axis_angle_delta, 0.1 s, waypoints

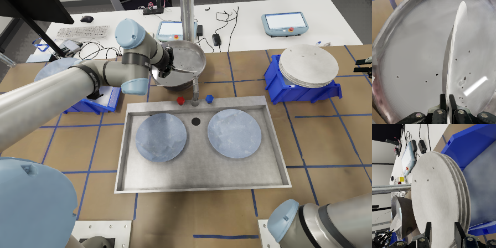R 645 -651 229, 49 71 -51, -27 -43 -86, 32. L 750 74 170, 45 -26 -86, 79 -34 51, 6. Camera 227 -10 687, 41 4 -91, -2 -100 -6

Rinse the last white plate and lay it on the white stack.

right position: 0.0 0.0 0.0; rotation: 0.91 -0.41 -0.02 0.5; gripper: 3.1
left position: 0.2 0.0 -0.3; rotation: 0.09 -0.12 0.99 0.5; gripper: 0.0
